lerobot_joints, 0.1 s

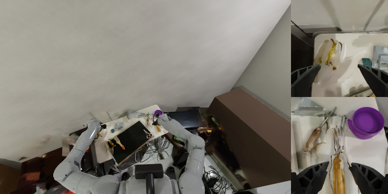R joints -18 -59 3 -67 101 46 -25, 604 -123 58, 44 15 -88, 33 -94 0, 45. L joints 30 -22 -27 -84 -125 45 55, 517 440 120, 41 15 -90, 35 -94 0, 73. Camera -69 16 1169, 69 -2 -72, -3 -100 0
{"right_j1.pos": -18.0, "right_j2.pos": -59.5, "right_j3.pos": 2.9, "right_j4.pos": -67.2, "right_j5.pos": 100.8, "right_j6.pos": 45.8, "right_j7.pos": -25.1, "right_grip.pos": 58, "left_j1.pos": 30.1, "left_j2.pos": -22.2, "left_j3.pos": -27.2, "left_j4.pos": -84.4, "left_j5.pos": -125.3, "left_j6.pos": 45.4, "left_j7.pos": 54.5, "left_grip.pos": 92}

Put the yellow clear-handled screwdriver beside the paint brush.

{"right_j1.pos": -18.1, "right_j2.pos": -59.5, "right_j3.pos": 2.8, "right_j4.pos": -67.1, "right_j5.pos": 100.8, "right_j6.pos": 45.7, "right_j7.pos": -25.1, "right_grip.pos": 59, "left_j1.pos": 30.1, "left_j2.pos": -22.2, "left_j3.pos": -27.2, "left_j4.pos": -84.4, "left_j5.pos": -125.3, "left_j6.pos": 45.4, "left_j7.pos": 54.5, "left_grip.pos": 93}
